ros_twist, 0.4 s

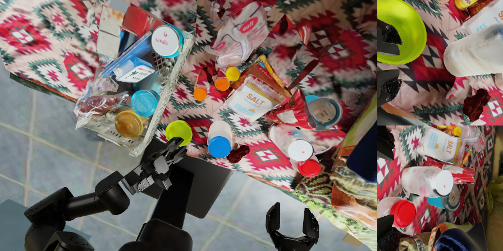R 262 -336 211, 77 22 -60, 27 -96 0, 82. L 198 83 35, 53 -43 -73, -75 -63 -18, 24. Camera 610 91 797, -39 0 -92, 37 -91 -16

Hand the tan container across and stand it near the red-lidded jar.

right_twist: {linear: {x: 0.009, y: 0.110, z: 0.027}, angular: {x: -0.23, y: -0.35, z: 0.46}}
right_gripper: {position: 0.030}
left_twist: {linear: {x: -0.031, y: 0.069, z: 0.104}, angular: {x: 0.02, y: -0.12, z: -0.27}}
left_gripper: {position: 0.024}
